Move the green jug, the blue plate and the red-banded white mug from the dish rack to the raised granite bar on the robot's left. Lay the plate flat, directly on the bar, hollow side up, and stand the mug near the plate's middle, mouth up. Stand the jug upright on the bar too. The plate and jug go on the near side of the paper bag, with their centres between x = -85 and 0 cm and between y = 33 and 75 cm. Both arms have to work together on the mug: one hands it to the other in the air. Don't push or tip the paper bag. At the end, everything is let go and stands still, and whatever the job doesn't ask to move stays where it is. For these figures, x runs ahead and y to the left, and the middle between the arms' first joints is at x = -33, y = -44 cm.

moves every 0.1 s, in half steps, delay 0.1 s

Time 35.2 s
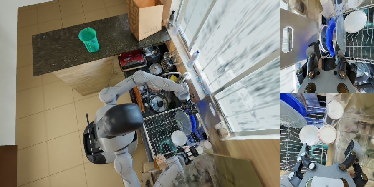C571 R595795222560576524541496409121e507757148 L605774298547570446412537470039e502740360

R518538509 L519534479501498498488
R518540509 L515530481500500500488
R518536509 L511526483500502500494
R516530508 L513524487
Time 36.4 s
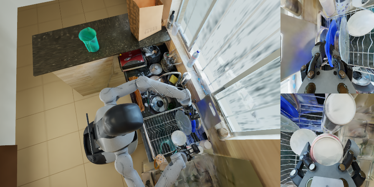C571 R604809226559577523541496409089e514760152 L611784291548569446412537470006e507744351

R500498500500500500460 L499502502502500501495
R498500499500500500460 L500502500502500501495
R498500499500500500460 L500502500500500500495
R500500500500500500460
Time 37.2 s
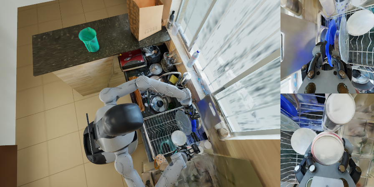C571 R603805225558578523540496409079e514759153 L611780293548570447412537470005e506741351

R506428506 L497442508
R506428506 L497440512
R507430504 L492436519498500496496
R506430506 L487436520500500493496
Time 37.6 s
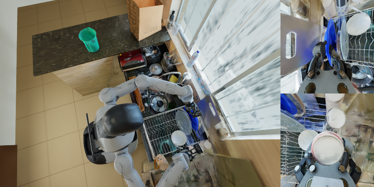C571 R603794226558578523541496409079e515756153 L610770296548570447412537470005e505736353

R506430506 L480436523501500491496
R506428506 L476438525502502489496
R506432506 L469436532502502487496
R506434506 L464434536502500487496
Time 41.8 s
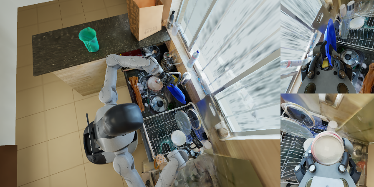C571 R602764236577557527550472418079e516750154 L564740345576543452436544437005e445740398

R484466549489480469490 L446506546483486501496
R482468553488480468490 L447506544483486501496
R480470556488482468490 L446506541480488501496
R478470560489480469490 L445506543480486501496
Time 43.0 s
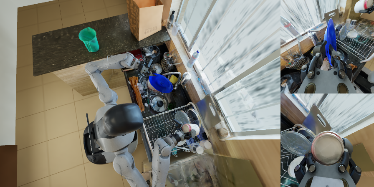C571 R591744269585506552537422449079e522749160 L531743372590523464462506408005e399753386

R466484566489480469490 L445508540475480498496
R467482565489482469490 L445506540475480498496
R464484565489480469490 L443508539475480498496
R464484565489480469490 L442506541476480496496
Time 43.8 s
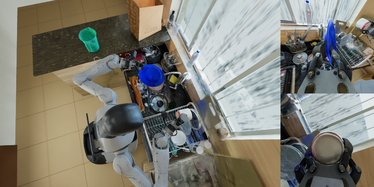C571 R578737294564480574507405468079e530745169 L507744390599508486488471405005e377757363

R462490558489482469490 L444510542474478495496
R460490557489482469490 L445510540474478495496
R460492557489482469490 L444510542477476495496
R458490556489480469490 L445510540477478492496
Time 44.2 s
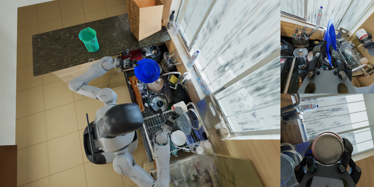C571 R569734306547472584488404475078e533743175 L496745399600502501502455411005e371757350

R457492555489482469490 L445510543477478492496
R457492555489484469490 L447512544477476492496
R454494556489482469490 L446512546478474493496
R454492556490482467490 L447512544479474491496
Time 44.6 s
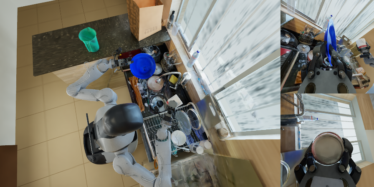C571 R560732317529471591469407480078e536740181 L484748408598498519514440421005e369759339

R455494554490482467490 L448512543479476491496
R452494555489482469490 L448514543479476491496e495492461
R452494552489484469490 L448514547481474492496e497490465
R450494554490484467490 L449518548481472492496
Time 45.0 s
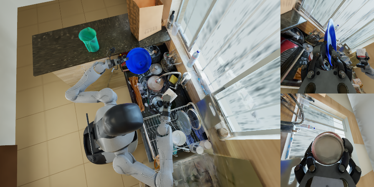C571 R550731327510473596450415482078e538736189 L474750418593495537523428434005e368759331

R450494554490482467490 L450518546482472491496
R450494554490482467490 L451520545484472492496
R452494552492484468490 L454520544484472492496
R449494552490484467490 L456518545484472492496
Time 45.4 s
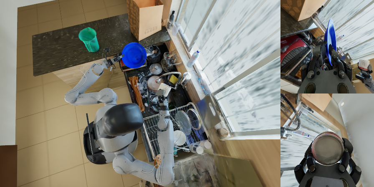C571 R541730338492480598433428480078e538730198 L463754428582496557531419450005e368759326

R449494552490484467490 L456520545483472493496
R449492552490484467490 L458522546484472492496
R449494552490484467490 L460522546486472493496
R449490552493484467490 L460524546486470493496
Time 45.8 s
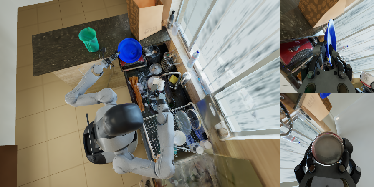C571 R530730348477492597421444477078e537724209 L453759439567500574535412468005e368760325

R449490552492482468490 L463524545486470493496
R446490553490482467490 L466526545486470493496e498498521
R448490554491484466490 L468526546484470495496e500498529
R446488553492484468490 L469530547483470496496
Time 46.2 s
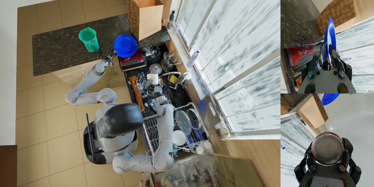C571 R520729358465506593412462470078e533719221 L444764449547507588537408487005e368761329

R450490551491484470490 L468526548486470493496
R451490549491484470490 L468528548486470493496
R461490541495488475490 L471528548487470494496
R470492531498492484490 L476524544489472495496
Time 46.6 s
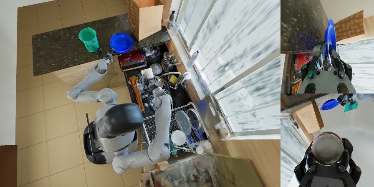C571 R512728367458521588410479462078e528715231 L436771460525515596533406506005e369764337

R483496518498496492490 L488514526492484497496
R492496509 L493516517495490497496
R496494502 L489522517495490497496
R497496501 L492524516494490498496
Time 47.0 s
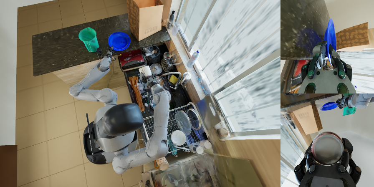C571 R510728369457524587410482461078e525714235 L433775465515520597530406514005e371767343

R497496501 L496514509498494499496
L502512504
L499514502500498500496
L498514503
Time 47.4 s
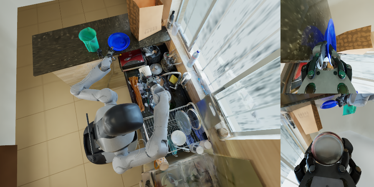C571 R510728369457523587410482461078e525714235 L432778466512521597529406517005e371768345

L501512503e499492504
L499510502e498492503
L499512502
L499510502497498501496
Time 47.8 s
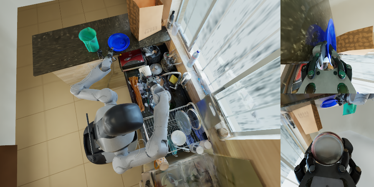C571 R510728369457523587410482461078e525714235 L431780467512521597529406517005e371768345

L500508500
hold
hold
hold
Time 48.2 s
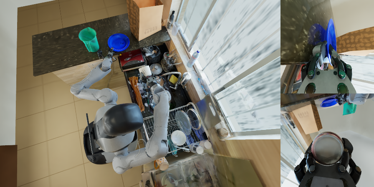C571 R510728369457523587410482461078e525714235 L431781467511522597529406518005e372768345

hold
L503502499500502500520
L503502499500502500520
L500500500500500500515
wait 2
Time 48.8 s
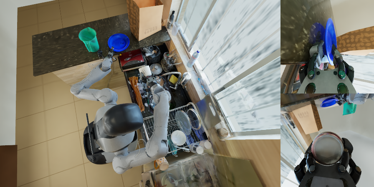C571 R510728369457523587410482461078e525714235 L432781467511522597529406518024e371768345

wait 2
L494500487
L490500475
L490496467
L493492464
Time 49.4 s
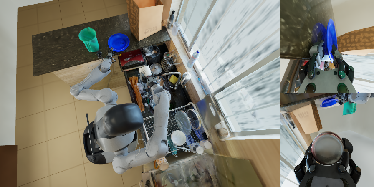C571 R510728369457523587410482461078e525714235 L430782462511523597529406519024e370767341

L492474468
L493460474
L502442479502504501500
L509436479499510502500
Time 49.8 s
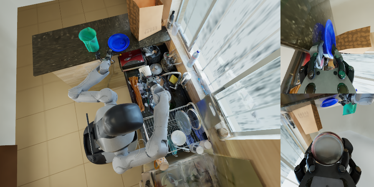C571 R510728369457523587410482461078e525714235 L429775457512523596529406519024e369765335

L521436478497520505500
L531440475496528507500
L536444471493532507500e493444481
L535446468493532507500e495442482
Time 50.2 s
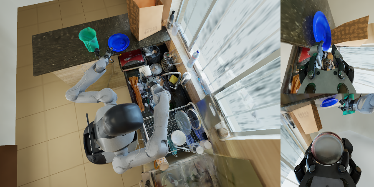C571 R510728369457523587410482461078e525714235 L436764451531529591535408517024e368757332

L534448467495532508505
L535450465496532507505
L533452464496530507514
L535454461497530505512
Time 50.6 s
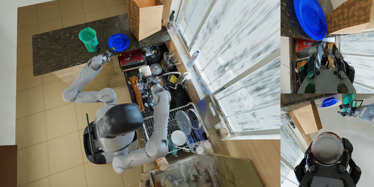C571 R510728369457523587410482461078e525714235 L444755443550535579543411512033e367749329

L536456459498530503518
L535458458498530503512
L536458456498530503517
L536460456498530503512
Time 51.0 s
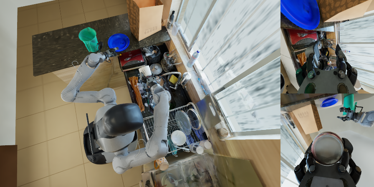C571 R510728369457523587410482461078e525714235 L452747434566539564547412504055e368743329

L538462453498530503518
L538462453499528502512
L539462451497528501517
L539464451497530501512
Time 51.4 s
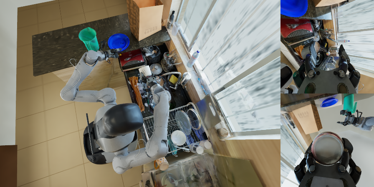C571 R510728369457523587410482461078e525714235 L460740423578541547548413496076e368739331

L539466451499530502517
L537466450497528501512
L538468449497528501518
L538468449497528501512
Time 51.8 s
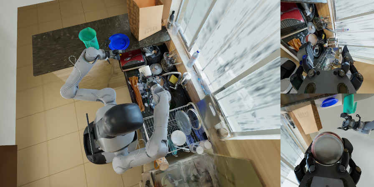C571 R510728369457523587410482461078e525714235 L468733412586543529547413488098e369736335

L540468447498528499517
L538470449500526500512
L540470447499528502512
L541470448497528501507
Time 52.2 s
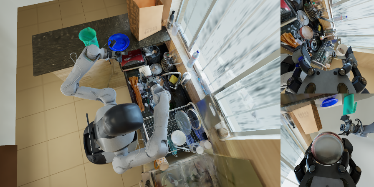C571 R510728369457523587410482461078e525714235 L476727401590543510544412481117e371733341

L541472448497528501500
L540472447499528502500
L542472446499526502500
L544474448499526502500
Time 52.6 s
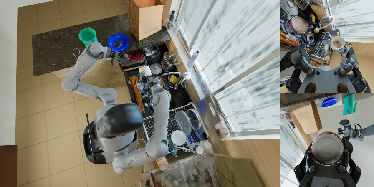C571 R510728369457523587410482461078e525714235 L485722390590544492540412474120e374729348

L527486470500516500500
L524488475500514500500
L528486468500518500500
L529488467499518502500
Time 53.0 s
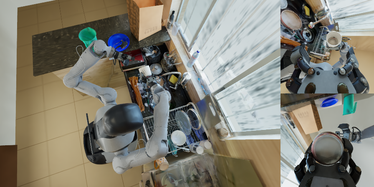C571 R510728369457523587410482461078e525714235 L491719383588544480537412470120e377727354

L517492482500510500500
L514496485500508500500
L515496484500508500500
L517496482500508500500
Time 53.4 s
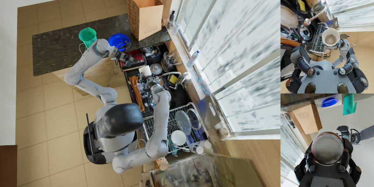C571 R510728369457523587410482461078e525714235 L494718380586544474535412468120e380725358

L513496487500508500500
L511496490500506500500
L509496489
L509496489500504500500
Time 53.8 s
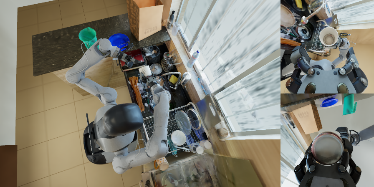C571 R510728369457523587410482461078e525714235 L496717378585544471534412467120e381724360

L509498489500506500500
L508498491500506500500
L506498494
L502498497
